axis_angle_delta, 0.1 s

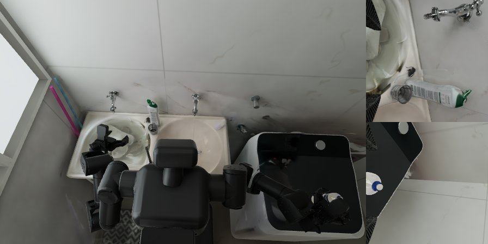R 23 -751 323, 45 -81 -39, -86 -51 7, 95. L 371 341 210, 77 -22 -60, -26 -97 2, 95. Camera -196 -38 1363, 49 1 -87, 4 -100 1

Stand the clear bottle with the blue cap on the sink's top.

right position: -2.2 2.2 -6.0; rotation: 0.83 -0.44 -0.34 10.3
